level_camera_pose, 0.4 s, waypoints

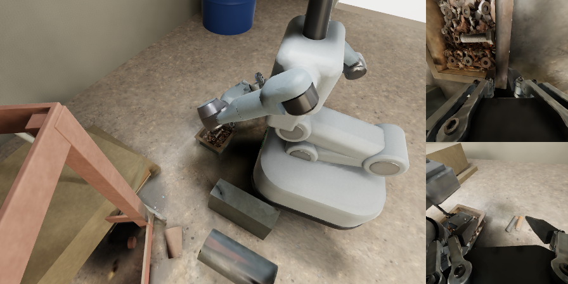R 117 927 979, -79 58 19, 22 -2 98, 101. L 118 1068 834, -13 98 -12, 56 17 81, 24. Camera 1158, 0 82 57, 100 0 0
R529732495421558519522498598101 L530767458487598488556517581024

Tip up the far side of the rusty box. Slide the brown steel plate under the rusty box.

L530767460488599488556517581046
